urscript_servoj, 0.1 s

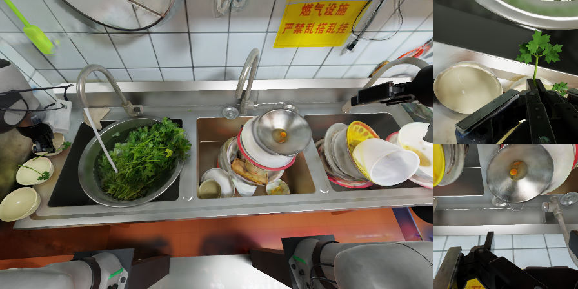R joints -1 -64 -8 -159 -4 127 -5, 353 -404 634, 51 2 -86, -1 100 1, 88. L joints -2 2 24 -141 26 138 -106, 413 582 348, -14 27 -95, -95 -31 5, 5. Camera 74 -3 937, 50 -6 -87, -6 -100 3
servoj([-0.0145, -1.1154, -0.1311, -2.7742, -0.0650, 2.2080, -0.0813]) # right
rq_move(0) # right
servoj([-0.0287, 0.0401, 0.4115, -2.4552, 0.4602, 2.4121, -1.8566]) # left
rq_move(241) # left

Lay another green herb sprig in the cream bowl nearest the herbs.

servoj([-0.0262, 0.0656, 0.4116, -2.4320, 0.4516, 2.4125, -1.8477]) # left
rq_move(243) # left
